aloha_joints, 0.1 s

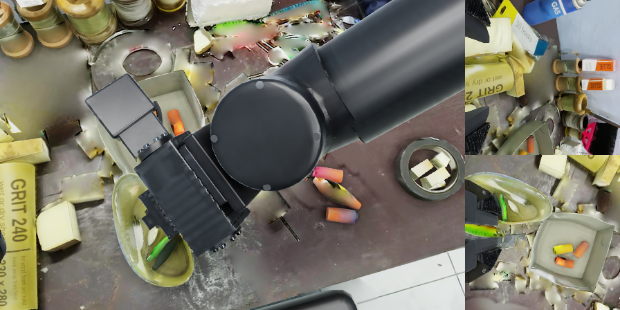R joints -122 -21 117 -128 -171 5 -59, 314 32 170, 23 10 -97, 39 -92 0, 16. L joints 19 9 28 -154 -13 72 -55, 374 331 144, 79 -22 -57, -26 -96 0, 82. Camera 167 -3 767, 30 -8 -95, -26 -97 0
[0.327, 0.160, 0.495, -2.694, -0.225, 1.262, -0.962, 1.00, -2.132, -0.366, 2.045, -2.237, -2.989, 0.085, -1.023, 0.20]

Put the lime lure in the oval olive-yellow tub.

[0.327, 0.160, 0.495, -2.694, -0.225, 1.262, -0.962, 1.00, -2.069, -0.297, 1.981, -2.291, -2.911, -0.080, -1.100, 0.01]
